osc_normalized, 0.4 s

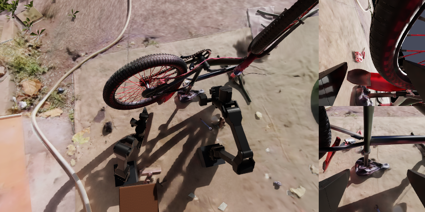R 353 -312 387, 76 0 -65, 0 -100 1, 86. L 387 109 187, 96 -27 -13, 7 -23 97, 85. Camera 20 64 1237, 34 -6 -94, -19 -98 0

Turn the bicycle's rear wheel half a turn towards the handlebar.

[0.000, 0.000, 0.000, 0.000, 0.000, 0.000, -0.99, 0.056, -0.081, 0.031, -0.133, -0.040, 0.006, -0.99]
